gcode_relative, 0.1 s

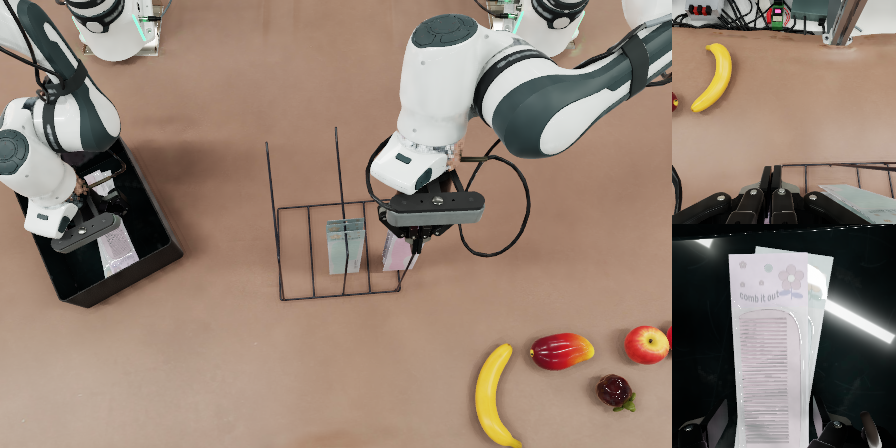R 491 -483 20, -1 1 -100, 49 -87 -1, 74. L 624 149 285, 43 1 -90, 5 -100 1, 5. Camera 864 28 1052, -34 -1 -94, 0 100 -1

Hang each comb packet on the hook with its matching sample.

T1 G91 G1 X0.0 Y0.0 Z0.0 A0.0 B0.0 C0.0 S52.4
T2 G91 G1 X0.0 Y0.0 Z0.0 A0.0 B0.0 C0.0 S0.0
